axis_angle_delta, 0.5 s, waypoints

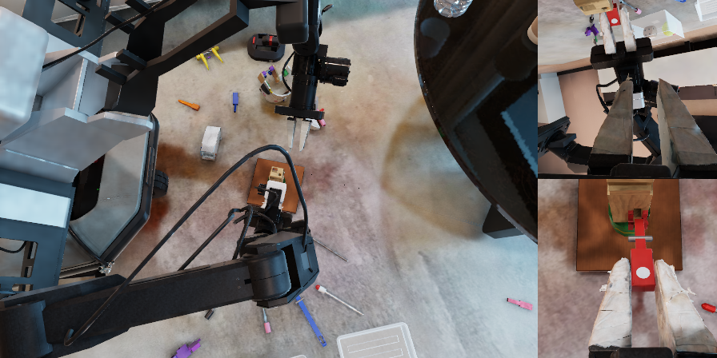R 309 -63 105, 15 72 -68, 98 -21 0, 16. L 361 55 210, -12 -84 -52, 95 -25 17, 21. Camera 298 -308 987, 0 33 -94, 100 0 0

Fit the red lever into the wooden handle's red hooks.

right position: 0.1 0.5 -0.3; rotation: -0.45 0.44 -0.78 0.3; gripper: 0.0
left position: 0.0 0.0 0.0; rotation: 0.09 -0.90 0.43 0.1; gripper: 2.2
